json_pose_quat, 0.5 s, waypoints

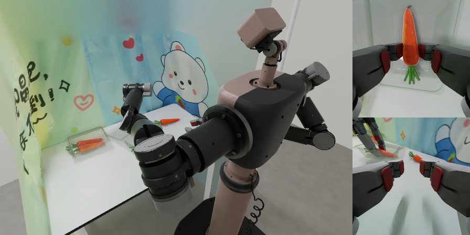R 413 -93 100, 90 24 -36, 31 -94 14, 51. L 561 158 16, 17 -19 -97, -96 -26 -12, 32. Camera -238 556 795, 63 -53 -56, -64 -77 0
{"right": {"position": [0.413, -0.093, 0.100], "rotation": [0.032, -0.808, -0.170, -0.563], "gripper": 0.051}, "left": {"position": [0.561, 0.158, 0.016], "rotation": [0.022, 0.783, -0.608, 0.127], "gripper": 0.032}}

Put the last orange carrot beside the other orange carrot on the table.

{"right": {"rotation": [0.032, -0.808, -0.171, -0.563], "gripper": 0.050}, "left": {"rotation": [0.023, 0.783, -0.608, 0.127]}}
